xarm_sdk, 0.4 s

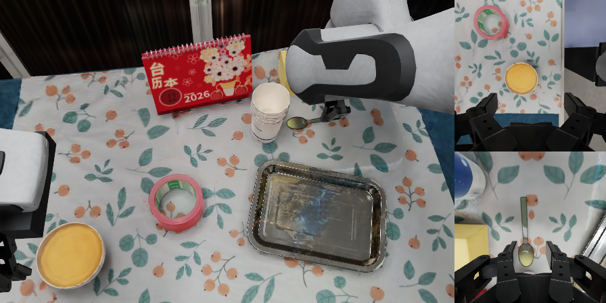R 604 -214 83, -1 1 -100, -100 -8 1, 38. L 327 242 308, -1 -1 -100, -100 3 1, 85. Camera 182 18 785, 43 -4 -90, -9 -100 0
right.set_servo_cartesian([604.4, -214.3, 82.5, 179.5, 0.5, -85.1])
right.set_gripper_position(381)
left.set_servo_cartesian([326.8, 242.0, 307.9, 179.2, -0.4, -91.8])
left.set_gripper_position(850)

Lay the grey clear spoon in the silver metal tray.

right.set_servo_cartesian([613.3, -212.7, 56.8, 180.0, -0.1, -83.2])
right.set_gripper_position(386)
